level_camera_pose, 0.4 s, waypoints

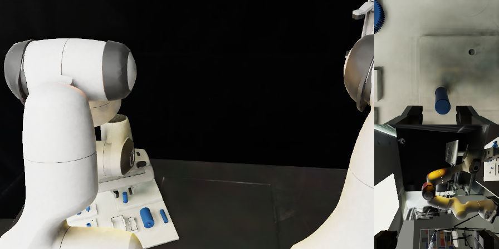R 370 265 775, -92 10 -37, 10 99 4, 78. L -204 814 857, 0 100 0, 94 0 34, 33. Camera 880, 0 54 84, 100 0 0
R593566444408510463510599504078 L449703464500600500594500534033

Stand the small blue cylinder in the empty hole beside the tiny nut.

L449708466500600500594500534035
